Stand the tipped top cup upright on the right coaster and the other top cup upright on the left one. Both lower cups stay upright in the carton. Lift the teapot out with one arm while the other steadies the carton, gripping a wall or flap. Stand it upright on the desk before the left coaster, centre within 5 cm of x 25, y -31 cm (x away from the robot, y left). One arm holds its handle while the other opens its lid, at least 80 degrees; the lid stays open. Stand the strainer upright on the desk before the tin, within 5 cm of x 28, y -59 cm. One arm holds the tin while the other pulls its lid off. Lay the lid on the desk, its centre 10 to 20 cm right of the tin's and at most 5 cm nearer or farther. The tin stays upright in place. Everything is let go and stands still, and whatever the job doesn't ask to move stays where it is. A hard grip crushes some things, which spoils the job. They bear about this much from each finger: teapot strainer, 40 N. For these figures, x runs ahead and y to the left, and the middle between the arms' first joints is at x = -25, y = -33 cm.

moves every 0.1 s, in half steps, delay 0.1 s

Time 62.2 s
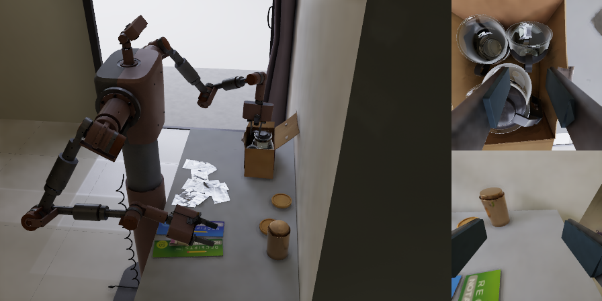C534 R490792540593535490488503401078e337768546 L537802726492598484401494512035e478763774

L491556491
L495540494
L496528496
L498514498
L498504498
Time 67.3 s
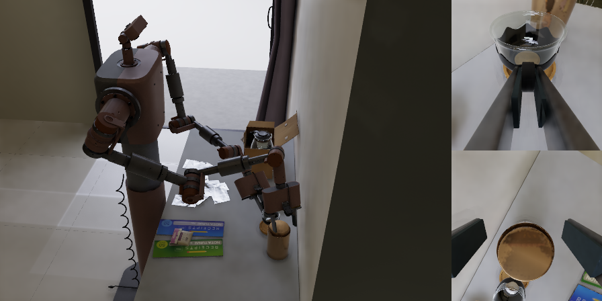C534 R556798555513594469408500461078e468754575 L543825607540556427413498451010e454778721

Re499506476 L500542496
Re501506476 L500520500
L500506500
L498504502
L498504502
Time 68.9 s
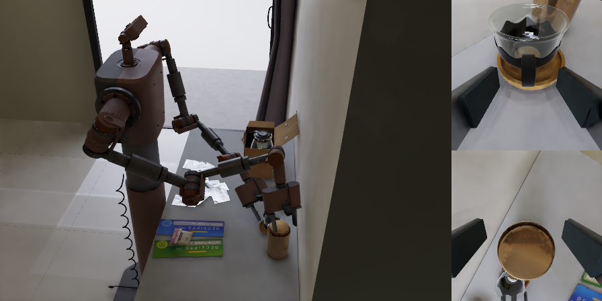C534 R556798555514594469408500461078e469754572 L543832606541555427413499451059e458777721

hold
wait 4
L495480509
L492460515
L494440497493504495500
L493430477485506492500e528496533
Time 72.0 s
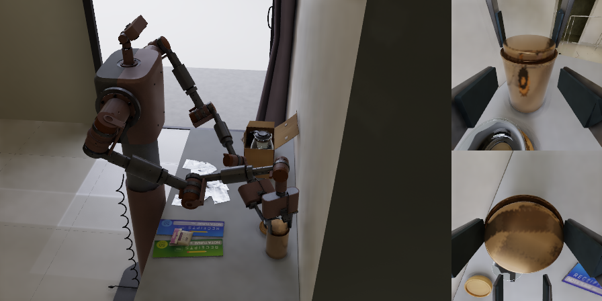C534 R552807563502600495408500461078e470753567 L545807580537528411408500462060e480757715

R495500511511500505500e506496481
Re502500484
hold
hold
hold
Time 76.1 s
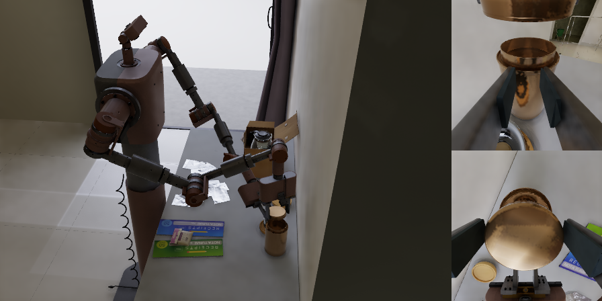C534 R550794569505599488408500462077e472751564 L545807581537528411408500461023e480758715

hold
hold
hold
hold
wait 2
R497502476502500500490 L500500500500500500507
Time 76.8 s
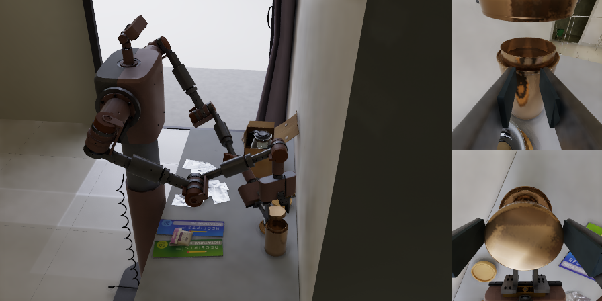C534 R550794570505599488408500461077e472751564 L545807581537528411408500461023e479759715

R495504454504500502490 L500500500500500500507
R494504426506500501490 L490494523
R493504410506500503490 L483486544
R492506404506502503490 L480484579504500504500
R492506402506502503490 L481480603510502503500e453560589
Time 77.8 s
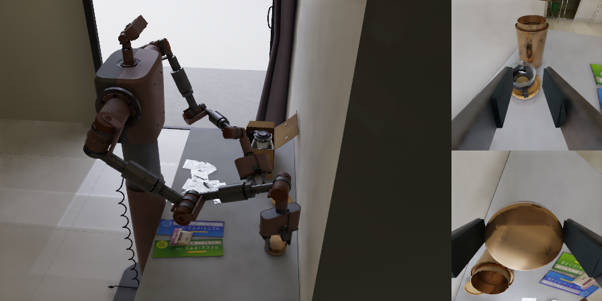C534 R547799530501600499408500461077e469752541 L539802618526548417404504472029e470774746

R495588472 L498480633532514503500
R497594488 L500484635530512503500e529464579
R498596498 L498482635530512503500e522464570
R496594500 L498480633530512503500
R496592500 L500482633530514503500
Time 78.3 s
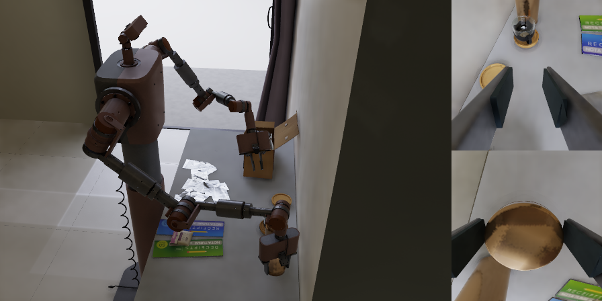C534 R546825525500600500408500462077e465756538 L536798656513574434401506487029e480762770

R498570502 L506488630530514503500
R496552502 L512494629530512503500
R498536500 L515500625528510503500e513460545
R500528500 L519506621526510503500e508468537
R500514500 L522510614524510503500
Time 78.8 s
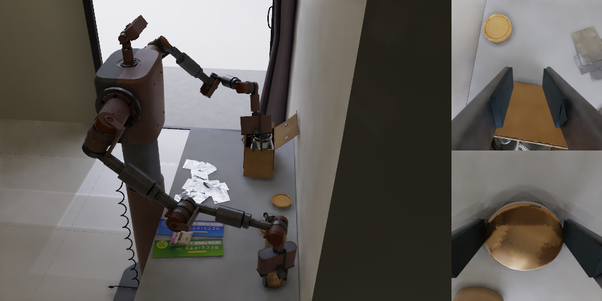C534 R545838525500600500408500462077e465757538 L538797685505588452400506501029e486750784

L526516612524508503500
L528518610524508503500
L527518606524508503500
L520514578518506502500
L514510557512504501500e501494506
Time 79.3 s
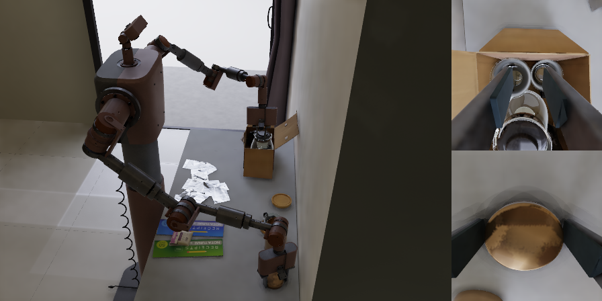C534 R546838525500600500408500462077e465756538 L545801715499596473401501510029e488742791

L507506527e498502500
L503502506
hold
hold
R500502500500500500514 L498516496
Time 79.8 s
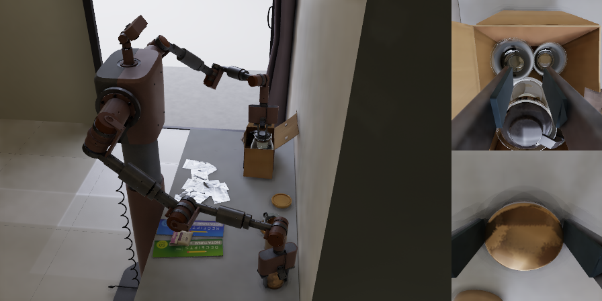C534 R546838525500600500408500462077e465756538 L546801718499597476401501511029e487741792

L495534492
L493554489498502498500
L490566485
L491562487500502498500
L493556487
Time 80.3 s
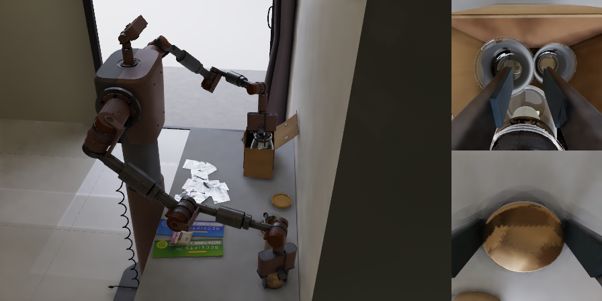C534 R546839525500600500408500462079e465757538 L544814715500597475401503513029e485746790

L495542490
L497532492
L500516496e491516491
L500506498e493512495
hold
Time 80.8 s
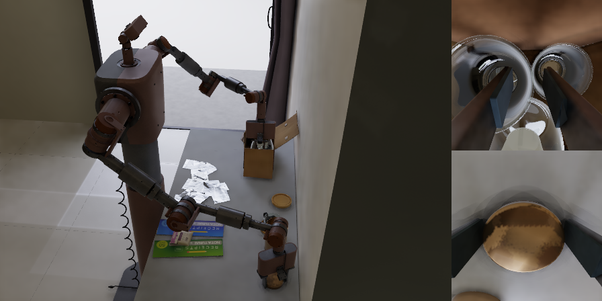C534 R546839525500600500408500462079e465757538 L543821713500597475401503513029e483750788

hold
hold
L498500500500500498471
L498500502500500498471
R500476500 L498500500500500500490
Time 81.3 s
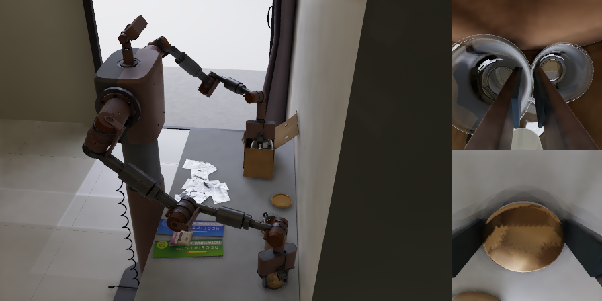C534 R546839525500600500408500462079e465757538 L543821713500597475401503513006e483751788

R500454500 L500500500500500500495
R500424500 L500500500500500500495
R500404500 L498500500500500500495
R502394500
R504390500
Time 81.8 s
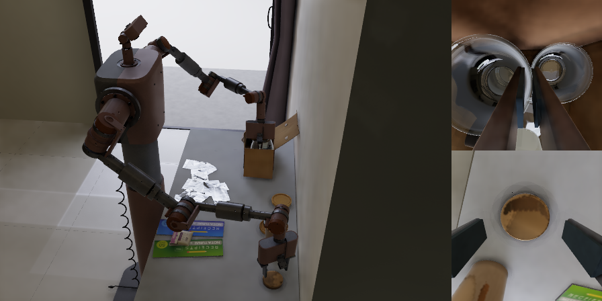C534 R545822526499600500408499461079e465756538 L543821713500597475401503513006e483751788

R504392498 L500478500
R504400498 L500456500
R502426498 L500432500
R502450500 L502416500
R500476500 L502412500
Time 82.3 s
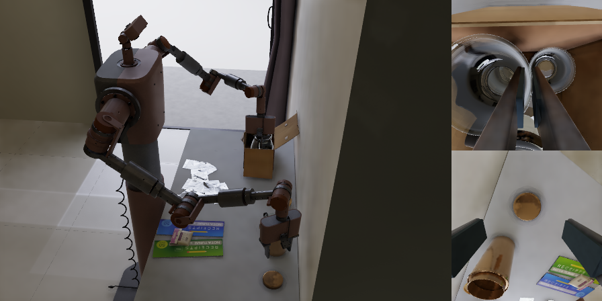C534 R546798526500600501408500461079e469751537 L542812714499597475401503513006e485748789

R500494500 L504412500
L504432500e512486497
L502450500e508492495
L502476498
Re501500510 L500494500
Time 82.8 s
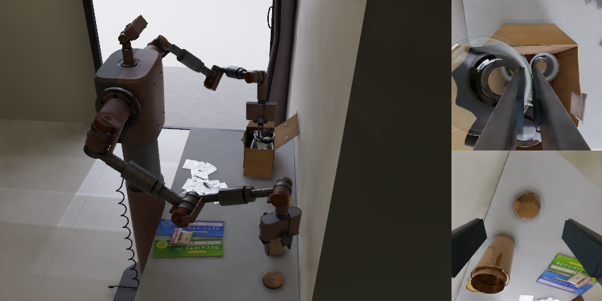C534 R546796526500600500408500461079e470750537 L543795714500597475401503513006e488743790

Re501500510
hold
hold
hold
hold
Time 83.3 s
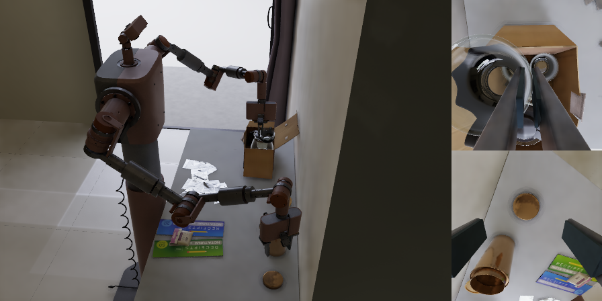C534 R546796525500600500408500462079e470750537 L543794713500597475401503514006e488742790

hold
hold
hold
R503500524498500498460 L503498474498490500495
R505502550494500497460 L504498447496480500495
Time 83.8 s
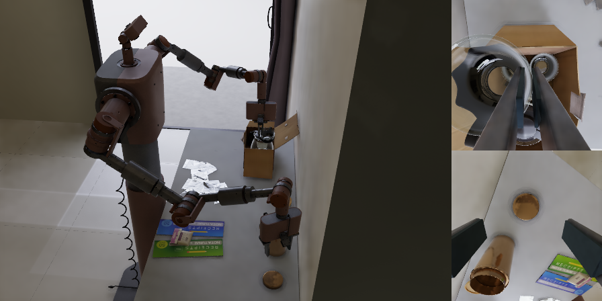C534 R546796526500600500408500462069e470750539 L543794713500597475401503512006e488743788

R507504584492498497465 L509500411492468499495
R509506606489498495481 L510500386490458499495
R510506618487498495493 L511506372488458499495
R509506620487498495500 L512512366488460499495
R510508618489498495500 L517526372492464501495e498542390
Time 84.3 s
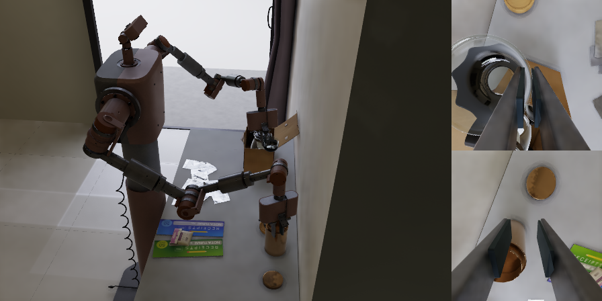C534 R548797549504599491407500462026e469754553 L547794687511594469403503475006e491749772

R510512618489498495500 L519538377492466501495e492538386
R508538572492498497500 L520548383492470501495
R503562530 L522556389494476501495
R503552492 L523562391496476500496
R507528475 L523564395496476500496
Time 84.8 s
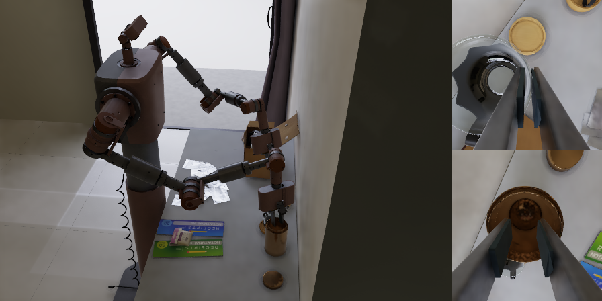C534 R550806568507599484408501461025e468756565 L553806657520592467415499448006e489756745

R509512475 L523562393494478501495
R506502479 L521562397496476500496
R506500481 L514560424498482500495
R508500481e506496477 L508560447498492500496e498480448
R506500483e506496477 L503548474e501486476
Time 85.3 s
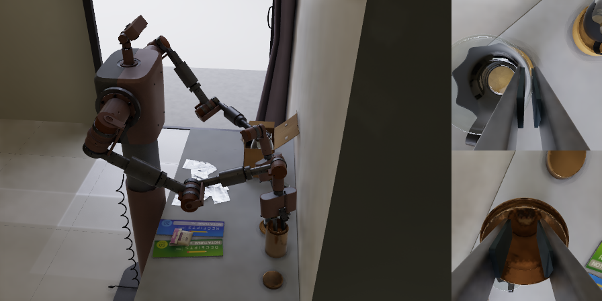C534 R552809563507599484408500461025e468756563 L558822634525591467427496432006e486755722

R504500483 L502538496
R500498496 L500520500
R497496508 L500506500
R495470513
R495444513
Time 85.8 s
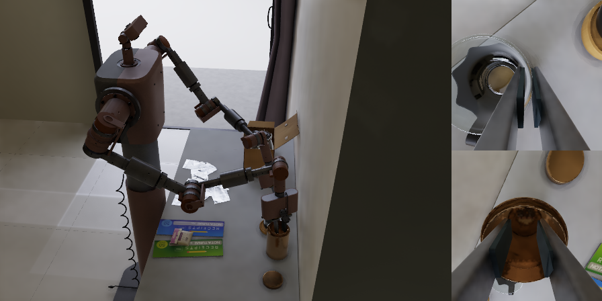C534 R552807561507599484408500461025e469755560 L559827631526591467427496432006e486753719

R499440510
R501450506
R500472502
R502490502
R500500500
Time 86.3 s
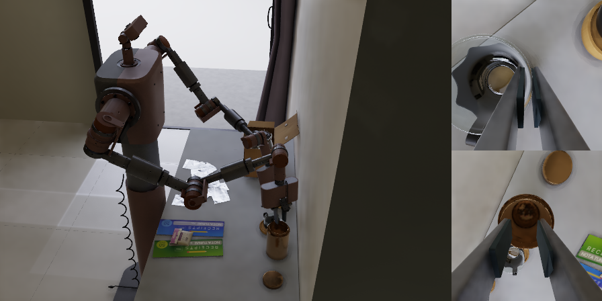C534 R552796563507598484408501462025e471753561 L559827631526591467427496432006e486753719

hold
R488498505497490494505 L500500500500500500524
R479494512495478488505 L500500500500498500524
R464492522494466483500 L500500498500500500510
R453490529492456479500
R445490530489450475500 L496474504
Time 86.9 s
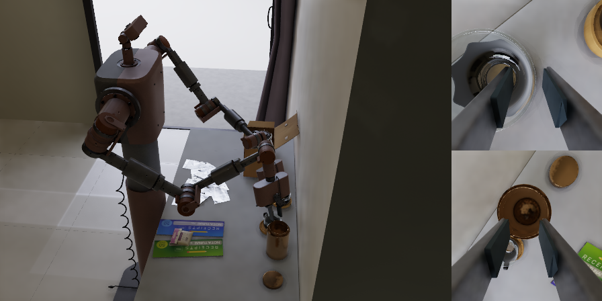C534 R546794567523596484421509440029e461763559 L559828632526591468428496431029e486753720

R441488532489446473500 L491450511
R441488532489448473500 L485430526500498500500
R441488532489448473500 L478420541502498502500
R441488532491448473500e413544439 L467430572507498505500
R441486532491448473500 L460442599511498509500
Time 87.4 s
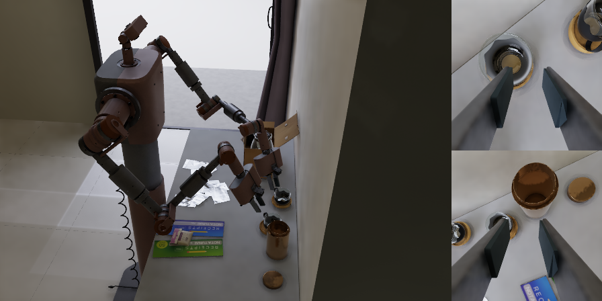C534 R532790576550586492458516411029e441778550 L554813639525592470428496430029e488755728

R442488536489446473500 L456448615513496511500e511506581
R444490542489448473500 L456448615513496511500
R451492553489448473500 L458452617513496511500
R454494563489446473500 L458452619511494511500
R462496576489446475500 L467460622511496511500
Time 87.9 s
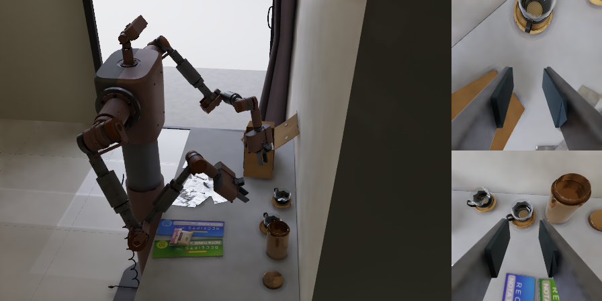C534 R518786590570569518516509402029e421784533 L541799671515597483432497427029e489756750

R469498588489448475500e456500466 L473468626511496509500
R477502601491448475500e474500483 L483478628509496507500e484506574
R480504615491446475500 L490484634509496507500e480506577
R487506622491448475500 L494492637507496507500
R493506623492452477500 L498496637507496507500
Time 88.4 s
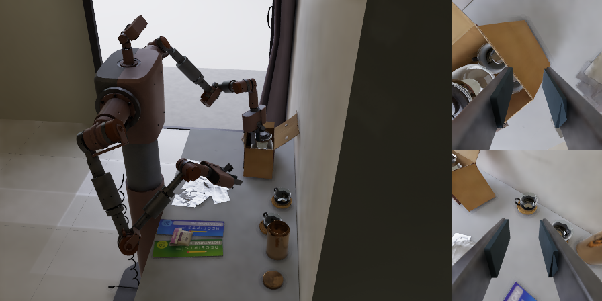C534 R513785615570556544558493419029e415783526 L537794702508599491434499425029e487756768

R495506627492452477500 L500498637509496507500
R496504629492452477500e561492524 L500498635509496505500
R497504627490452477500e569486529 L500498635507496505500
R498504629492452479500 L498498637507496507500
R497504627492452479500 L499522601505496506500e465500548
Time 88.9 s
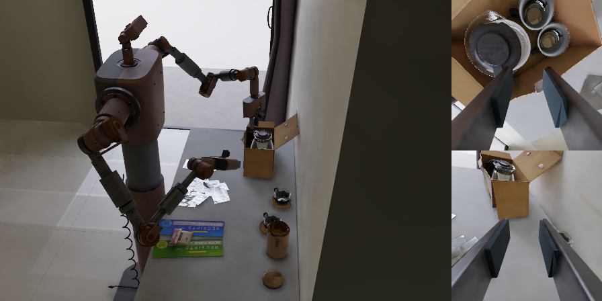C534 R512786648556547569583470453029e430780531 L536793736502600497435499424029e480753789

R496506629492450477500 L499548568504496504500e465516528
R499508627492454479500 L499558530
R501512623492460481500e565478582 L499550508
R508520616493468487500e535494603 L500528500
R514526611497480494500 L500508500
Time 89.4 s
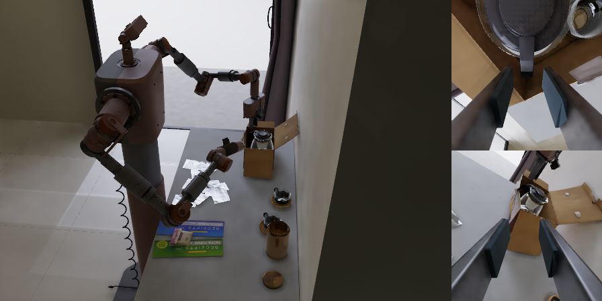C534 R512789680533544584585448493029e451772544 L536804749500600500437500422029e474755796

R518532599500490496500
R522536590500494500500e493504603
R517532567e475514589
R511520547
R505508526
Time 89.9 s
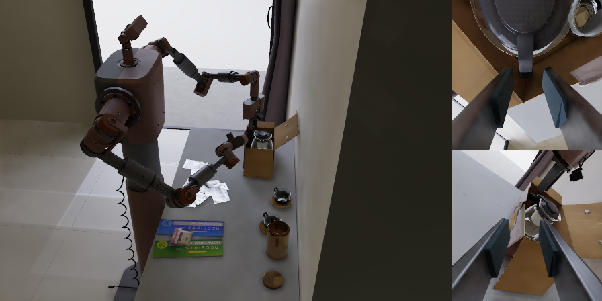C534 R516796702527544586584446501029e453772567 L536804749500600500437500422029e473755796

R503504508
hold
hold
hold
R509510513 L500510500
R519520526 L502520498500498500500
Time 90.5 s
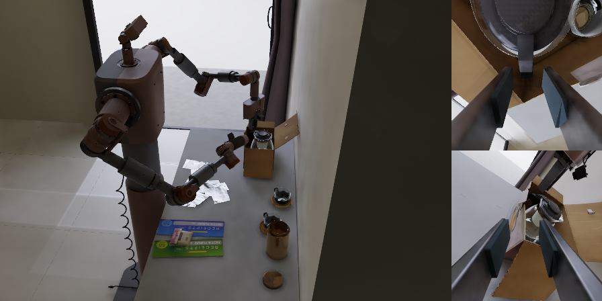C534 R517798704527544586585447501029e452771571 L536804749500600500437500422029e473755796

R522526534e486498556 L502520498
R522530538e483496564 L500520500
R513526531 L500520500
R504526522 L498520500
R502520516 L498522500
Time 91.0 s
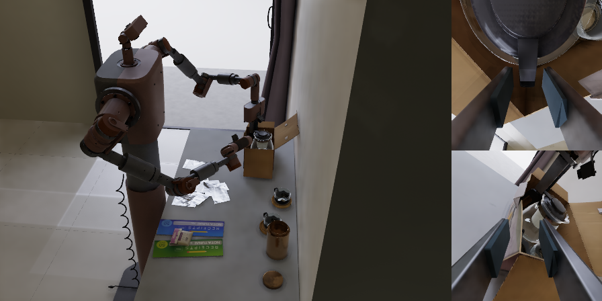C534 R522805712527544586584446501029e451770582 L537809748500600500438500422029e472757795

R501518512 L498526500
R499510506 L498530500
R498506500 L498532500
L498518500
L498506500
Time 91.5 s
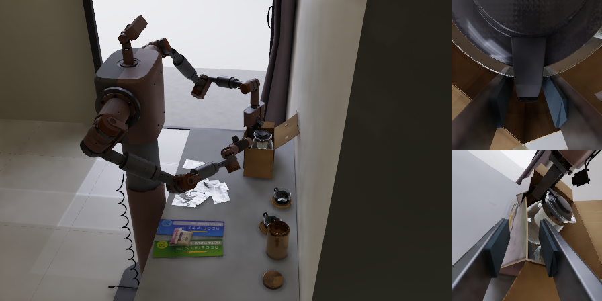C534 R522808714527544586585447500029e452769584 L537816749500600500438500422029e471758795

hold
hold
R500500500500500500495 L500500500500500500495
R500500500500500500495 L500500500500500500495
R500500500500500500494 L500500500500500500494
R500500500500500500494 L500502500500500500494
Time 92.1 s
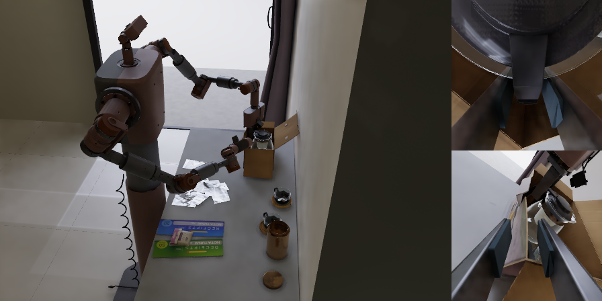C534 R522808714527544586585447500024e452768584 L537816749500600500438500422024e471759795

R500500500500500500494 L500500500500500500494
R500500500500500500494 L500500500500500500494
R500500500500500500494 L500500500500500500494
R500500500500500500494 L500500500500500500495
R500500500500500500494 L500500500500500500495
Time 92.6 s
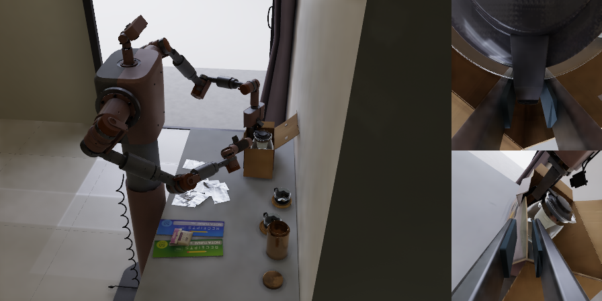C534 R522808714527544586585447500014e452768584 L537816749500600500438500422020e470759795

R500500500500500500495 L500500500500500500507
R500500500500500500495
R500500500500500500495
R500500500500500500495
R500500500500500500495
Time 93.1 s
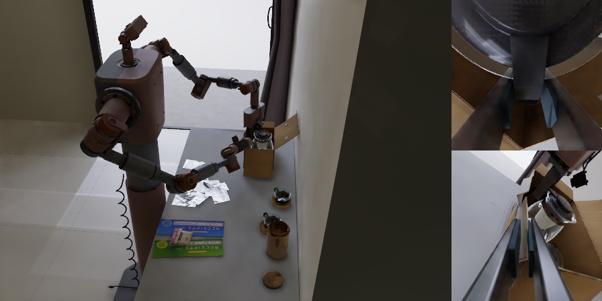C534 R522808714527544586585447501007e452768584 L537816749500600500438500422020e470759795

R500500500500500500495 L500500500500500500490
R500500500500500500507
hold
hold
hold
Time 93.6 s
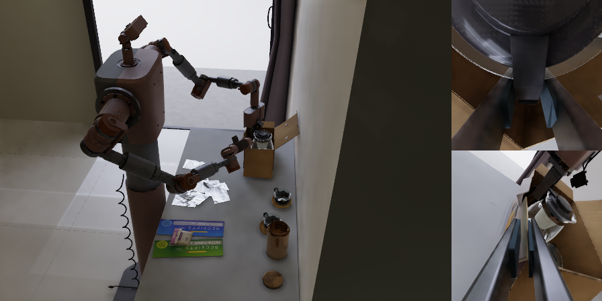C534 R522808714527544586585447501007e452768584 L537816749500600500438500422020e471758795

L500478500
L500456500
L500434498
L502416500
L504412500
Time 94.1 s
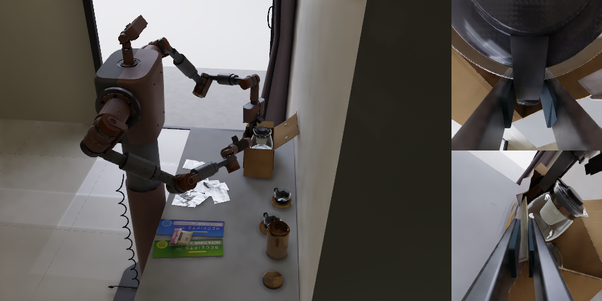C534 R522808714527544586585447501007e452768584 L536807748499600500437500422020e473756795

L504412500
L504412500
L502414500
L502432500
L504450500e517490488
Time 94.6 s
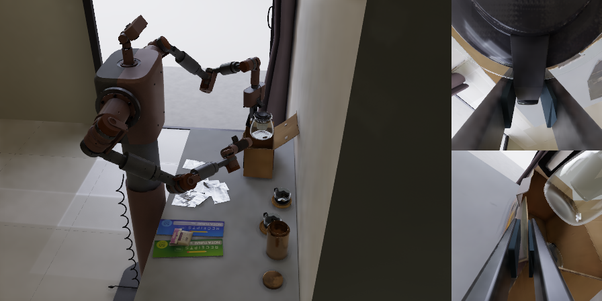C534 R522808714527544586585447501007e452768584 L536784749499600500437500422020e480749795

L502474500e507498491
L502492498
hold
hold
R500500500500500500523
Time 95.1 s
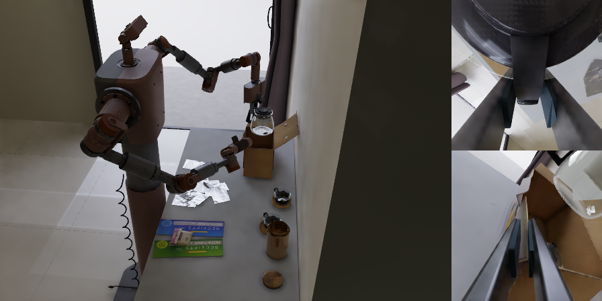C534 R522808714527544586585447501007e452768584 L536781749499600500438500422020e482747794

R500500500500500500523
R500500500500500500508
hold
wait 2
R499482488
R497464474
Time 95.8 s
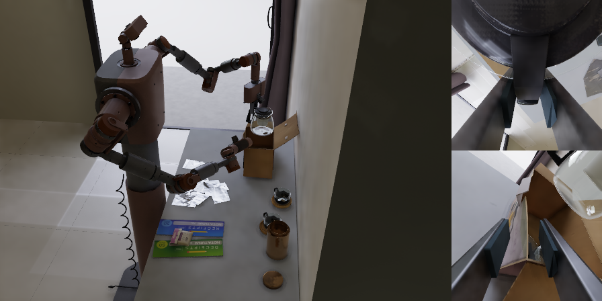C534 R522807714527544586585447501030e451769582 L536781749499600500438500422020e482747793

R486458441
R473460414e473540416
R469462397502504498500e450550409 L495500474
R474468384504512502500 L491500451
R477480378508528503500 L483500417
